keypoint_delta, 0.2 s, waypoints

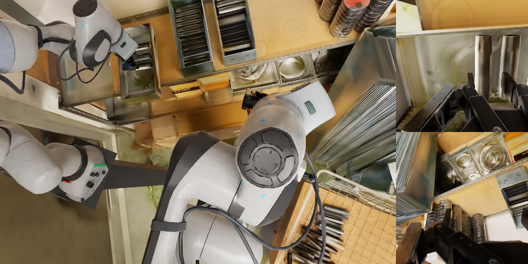R 79 632 173, 16 88 44, -94 1 33, 87. L -412 958 440, 0 100 -3, -7 3 100, 41. Camera 1505, -17 97 16, 99 17 0

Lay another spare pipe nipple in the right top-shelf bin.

R500500500504500499496500501 L493500492502502503506500494
